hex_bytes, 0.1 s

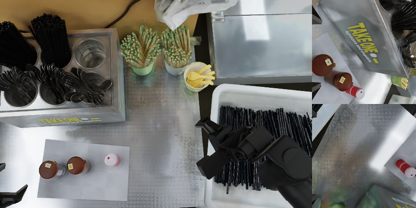R 149 955 101, -42 90 16, -50 -37 79, 106. L -418 958 -7, 50 64 58, 76 0 -65, 88. Camera 1159, 0 98 22, 100 0 0

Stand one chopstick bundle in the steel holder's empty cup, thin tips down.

73970976991370C6FF00B8008008008008008002D5
